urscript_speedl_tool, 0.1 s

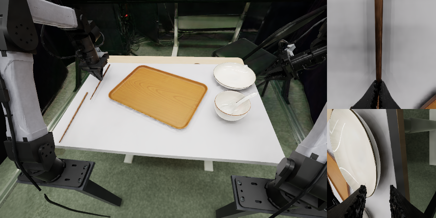R 398 411 495, -66 71 25, 65 71 -26, 29. L -319 435 554, -1 100 -2, 99 0 -11, 4. Camera 465, -4 78 63, 100 6 0

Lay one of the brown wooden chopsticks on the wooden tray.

speedl(in_tool([0.000, 0.000, 0.000, 0.00, 0.00, 0.00]), a=5) # right
rq_move(177) # right
speedl(in_tool([0.000, 0.000, 0.000, 0.00, 0.00, 0.00]), a=5) # left
rq_move(255) # left
